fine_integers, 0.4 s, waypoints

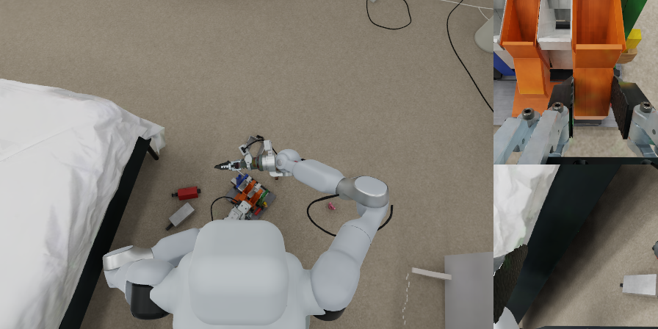R 452 113 341, -2 98 -19, 41 -17 -90, 100. L 336 -29 119, 55 -43 -72, -61 -79 0, 28. Camera 43 -14 1495, 34 0 -94, 1 -100 0
45164,11265,34127,-17297,-3926,-2869,10024,33616,-2924,11928,25609,-8665,10376,2789

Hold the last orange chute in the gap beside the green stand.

45147,11262,34121,-17300,-3936,-2862,10100,33992,-3241,11143,25617,-8672,10371,1500
